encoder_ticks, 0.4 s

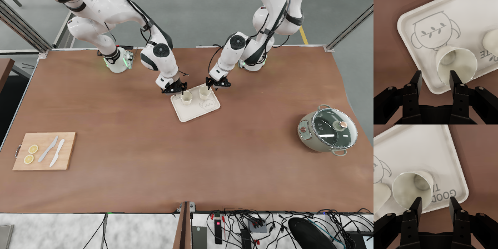R joints 28 16 27 -125 -2 146 54, 326 -36 122, -2 15 -99, 2 -99 -15, 44. L joints -21 -5 -29 -152 -19 153 -34, 290 183 120, 0 -16 -99, 1 -99 16, 46. Camera 824 24 937, -33 -1 -94, 0 100 -1
2363,2232,2352,625,2022,3711,2664,44,1810,1992,1715,317,1832,3793,1657,46

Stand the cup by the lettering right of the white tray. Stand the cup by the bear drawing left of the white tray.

2379,2246,2340,638,1995,3719,2693,45,1810,2000,1714,317,1834,3800,1654,45
